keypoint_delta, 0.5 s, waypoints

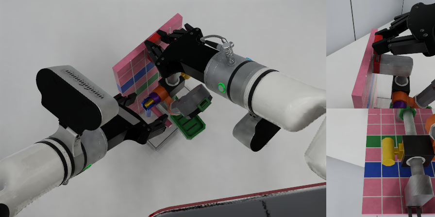R -8 538 317, -61 50 62, -71 1 -70, 19. L -30 598 225, 49 67 56, 79 -7 -60, 58. Camera 831, 0 93 36, 100 0 0

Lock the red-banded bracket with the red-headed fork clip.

R499501501486500487513499514 L500500500503500497496500503
